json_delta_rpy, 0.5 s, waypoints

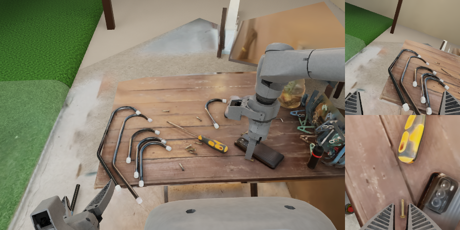R 561 -212 36, 2 4 -100, 93 -37 1, 18. L 350 264 148, 92 2 -39, 15 -94 30, 119. Camera -75 39 769, 76 0 -65, -2 -100 -3

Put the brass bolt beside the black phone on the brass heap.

{"right": {"position": {"x": 0.7, "y": 2.7, "z": -20.3}, "rotation": {"roll": -0.4, "pitch": 0.3, "yaw": 1.1}, "grip": 0.16}}
